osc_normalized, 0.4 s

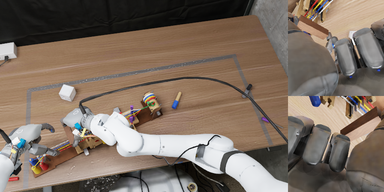R 440 279 151, -11 15 -98, -95 -30 6, 73, tips -72 -121 234, -71 -211 234, -30 -145 134, -9 -147 131, 10 -153 122. L 402 344 200, -8 -25 -96, 97 20 -14, 78, tips -72 124 225, -72 217 225, -30 153 127, -9 155 123, 10 161 115. Camera 47 80 1131, 46 -9 -88, -19 -98 0

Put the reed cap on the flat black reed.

[0.001, 0.003, -0.075, 0.000, 0.000, 0.000, 0.37, 0.000, 0.000, 0.000, 0.000, 0.000, 0.000, 0.000, 0.000, 0.000, 0.000, 0.000, 0.000, 0.000, 0.000, 0.000, 0.000, 0.000, 0.000, 0.000, 0.000, 0.000, -0.69, 0.000, 0.000, 0.000, 0.000, 0.000, 0.000, 0.000, 0.000, 0.000, 0.000, 0.000, 0.000, 0.000, 0.000, 0.000]
